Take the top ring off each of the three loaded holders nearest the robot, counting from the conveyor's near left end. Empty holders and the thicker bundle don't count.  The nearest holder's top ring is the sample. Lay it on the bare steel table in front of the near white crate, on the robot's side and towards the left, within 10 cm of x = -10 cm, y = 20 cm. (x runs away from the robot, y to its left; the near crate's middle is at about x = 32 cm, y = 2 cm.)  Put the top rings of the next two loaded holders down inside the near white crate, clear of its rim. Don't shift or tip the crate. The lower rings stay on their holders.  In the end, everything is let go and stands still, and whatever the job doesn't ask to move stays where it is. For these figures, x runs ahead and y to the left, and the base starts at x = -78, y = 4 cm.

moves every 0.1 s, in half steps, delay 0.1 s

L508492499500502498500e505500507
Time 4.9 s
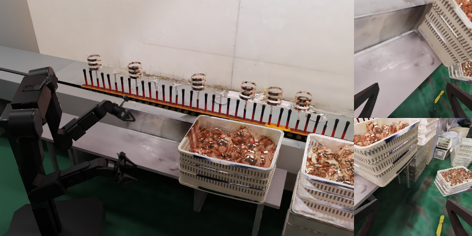C535 R454795542593536512512500401099e339805516 L434797660575565513545463419099e336806629

L528472490501508494500e520498525
L557440485504514486500e546494558
L585408477509524479500e571484590
L596392468511530479500e588470613
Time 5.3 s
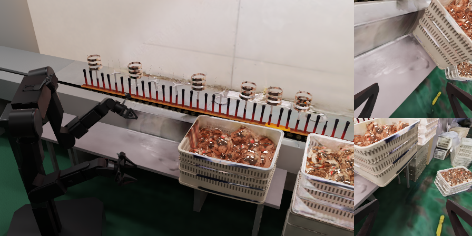C535 R454795542593536512512500401099e339805516 L441789659580560509538461416099e342805636

L598384467515530482500e601452631
L594380468521532485500e607428646
L583388474526530492500e604402654
L569402497528524500500e593378656
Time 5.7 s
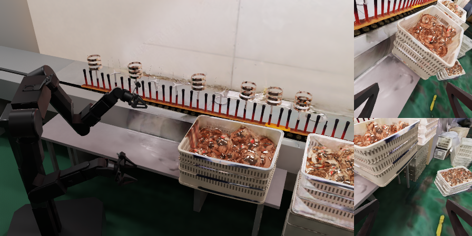C535 R454795542593536512512500401099e339805516 L460765653587549496515465408099e361794661

L558418519531516509500e577354654
L544434557532504513500e554338646
L528448591531494519500e526328636
L510458631529480523500e499328621
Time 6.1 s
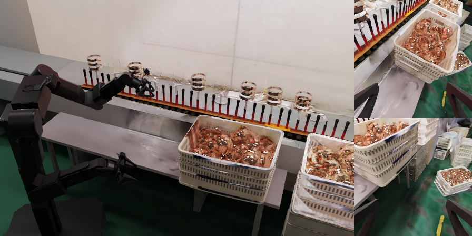C535 R454795542593536512512500401099e339805516 L470747658584554497508481402099e374765690

L492460659525470524500e476332604
L473464676519462523500e454346586
L456468683511456522500e441364570
L440472677505456519500e433386556
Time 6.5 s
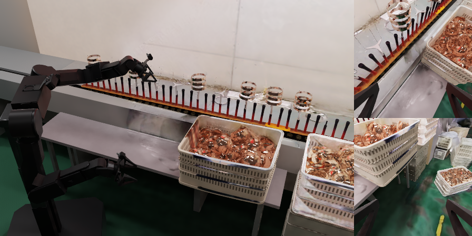C535 R454795542593536511512500401099e339805516 L467738688574564520530496405099e370734710

L433476662504458515500e431410542
L433484635500464512500e439432531
L445494597497472510500e453454519
L465500557499484506500e472474510
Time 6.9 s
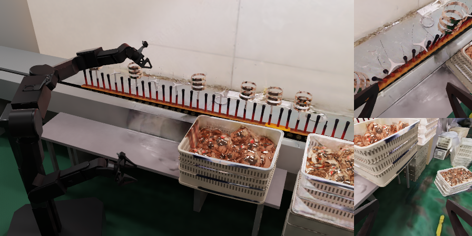C535 R454795542593536512512500401099e339805516 L455732717560570538555499416099e358717718

L486508522499494506500e489490504
L495512505
L500510502
L500508498
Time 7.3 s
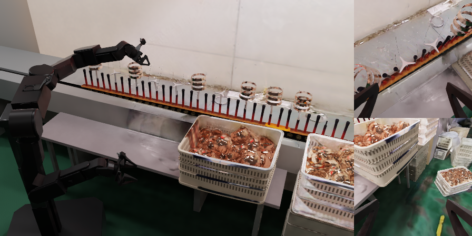C535 R454795543592536512513500401099e339805516 L451731722557571541559499419099e354714720

L500506500
L500506500
L500504498
L500504498
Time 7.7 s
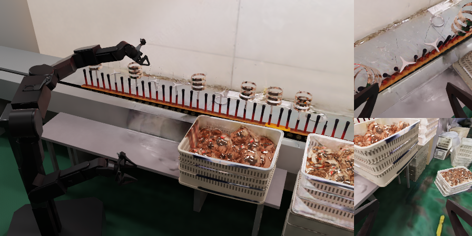C535 R454795543592536512513500401099e340805516 L451732723556572541559500420099e354714720

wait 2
B504498499
B509495499
B513493500
B517491500
B518491500
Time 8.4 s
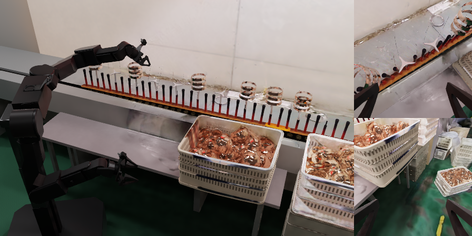C535 R455795542593536512513500401099e341805516 L453732722556572541559500419099e356714719

B519491500
B519491500
B519491500
B519490500
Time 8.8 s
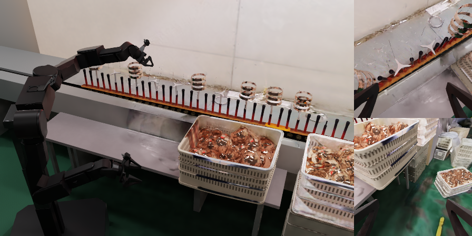C535 R460795541593536512513500401099e346805514 L458732721556572541559500419099e361714718

B518490500
B518490500
B518490500
B518491500
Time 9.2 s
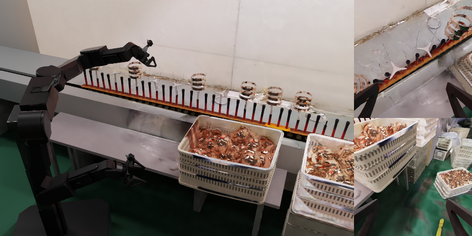C535 R465795539593536512513500401099e351805513 L462732719556572541559500419099e365714716

B519491500
B519491500
B519491500
B519490500
